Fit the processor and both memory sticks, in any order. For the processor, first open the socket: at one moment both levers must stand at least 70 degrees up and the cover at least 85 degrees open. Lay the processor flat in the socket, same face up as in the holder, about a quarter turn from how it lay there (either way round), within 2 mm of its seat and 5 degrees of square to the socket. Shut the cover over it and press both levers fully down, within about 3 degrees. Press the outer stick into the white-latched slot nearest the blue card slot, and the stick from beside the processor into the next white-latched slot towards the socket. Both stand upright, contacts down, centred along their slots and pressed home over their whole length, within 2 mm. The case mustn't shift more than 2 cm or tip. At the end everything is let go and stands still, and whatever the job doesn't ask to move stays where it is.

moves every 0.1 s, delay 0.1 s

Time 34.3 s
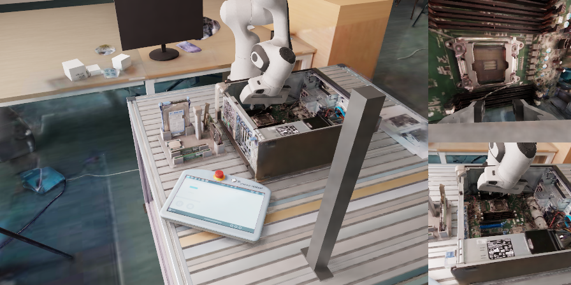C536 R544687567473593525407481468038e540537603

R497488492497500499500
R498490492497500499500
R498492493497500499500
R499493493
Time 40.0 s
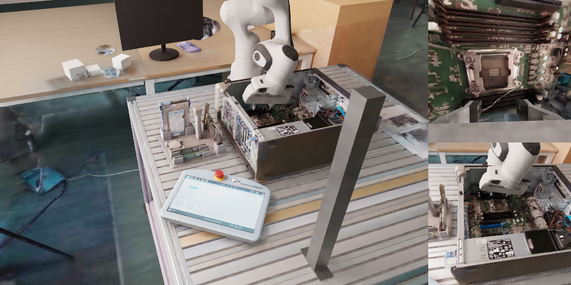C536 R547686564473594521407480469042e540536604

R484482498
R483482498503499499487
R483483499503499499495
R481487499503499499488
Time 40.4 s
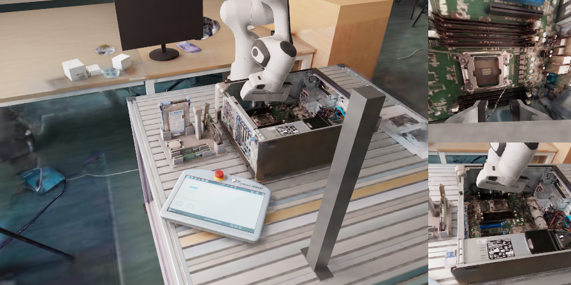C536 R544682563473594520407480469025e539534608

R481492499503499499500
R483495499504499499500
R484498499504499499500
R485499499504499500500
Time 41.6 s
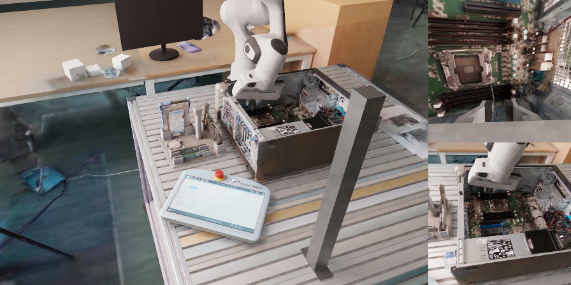C536 R536680561474594520406480471014e537533611

R493500497503497500500
R493500497503498500500
R494500497503498500500
R497501498
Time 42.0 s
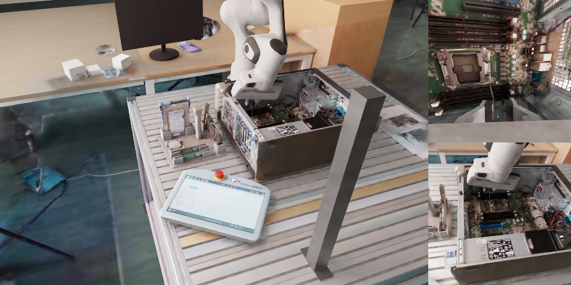C536 R535680561473594521407480469015e537533611

R500502499
R502502500
R503503500
R503503500
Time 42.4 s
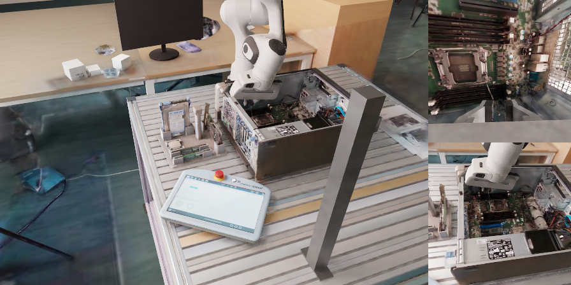C536 R533679561473594522407481467015e536533611

R503502500
R502501500
hold
hold
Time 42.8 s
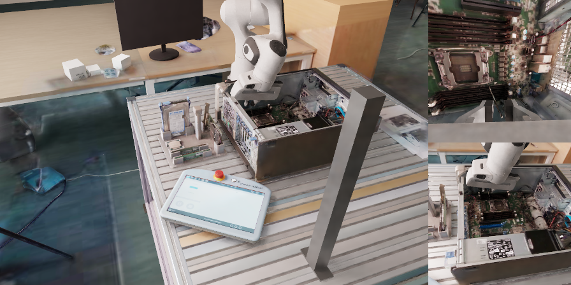C536 R534680561473594522408481467015e537533610

hold
hold
R505496492498501499500
R510492483497500498500
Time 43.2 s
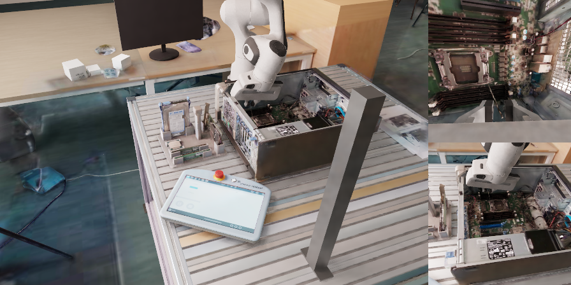C536 R534680560473594522407481468015e537534610

R515489480491499494507
R519487481486497490507
R519490486482496486511
R518491491479496484508
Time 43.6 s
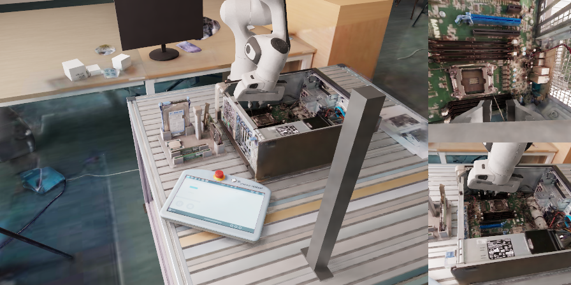C536 R539678554479597515406484469020e537533610

R512504498483496488506
R506515503488497492500
R502515505493498496500
R501522504496500497500
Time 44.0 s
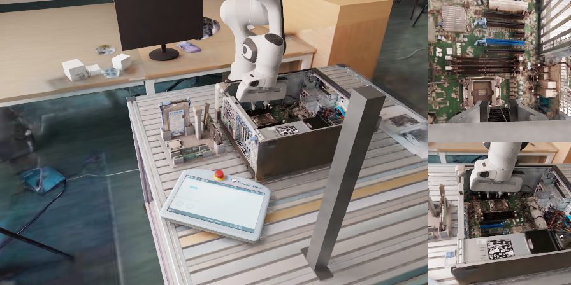C536 R543679552489599500406490467025e536534610

R502524502498501497500
R503524500498501498500
R504520499
R504517498
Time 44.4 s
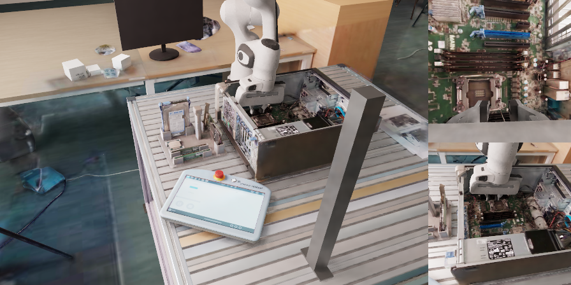C536 R542685553491600499406491467025e535537603

R505515498
R504513498
R504512498
R504511498
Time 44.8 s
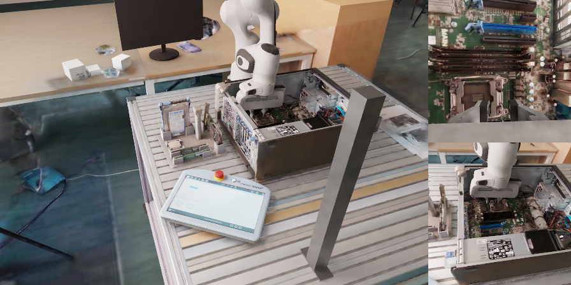C536 R542689553491600499406491467025e536539598

R504509499
R504508499
R504506499
R504505499
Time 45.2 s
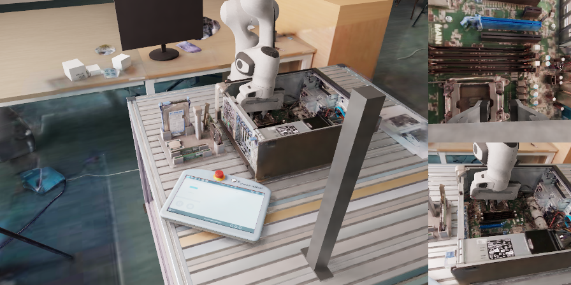C536 R542692553491600499406491467025e537541595

R504503499
R504502500
R504502500
R504501500
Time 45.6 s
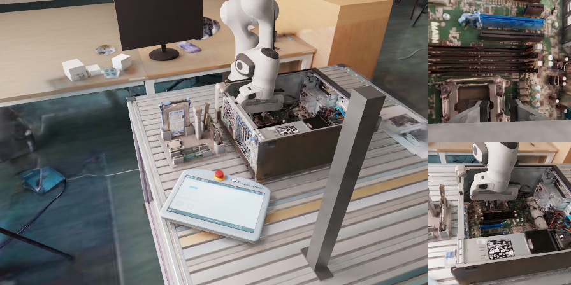C536 R542693552491600499406491467025e538542594

R503501500
R502501500
hold
hold
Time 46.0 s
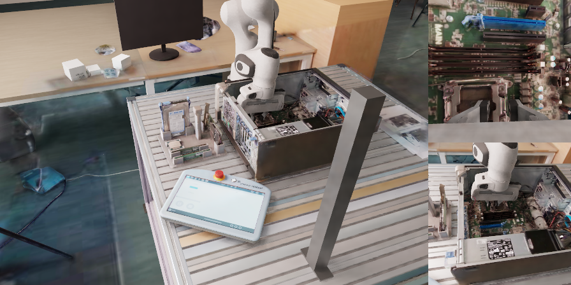C536 R543693553492600498406491468025e539543593

hold
hold
R500500500500500500495
R500500500500500500495
R500500500500500500495
